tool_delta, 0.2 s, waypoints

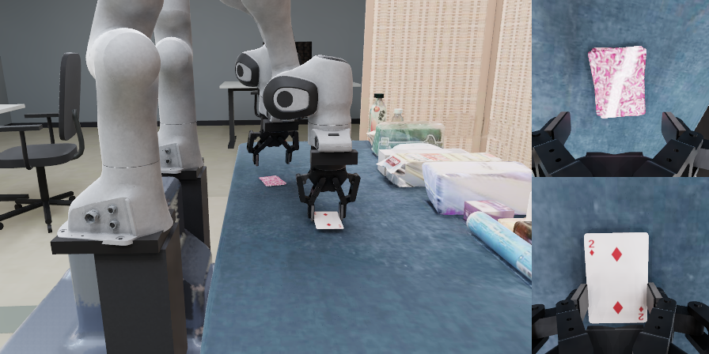R 130 344 899, 0 100 1, -100 0 -1, 53. L 15 309 1227, -5 97 23, -97 0 -22, 85. Camera 366, 0 28 96, 100 1 0

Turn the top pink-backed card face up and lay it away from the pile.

R501499502500500500460 L501499508500500500499
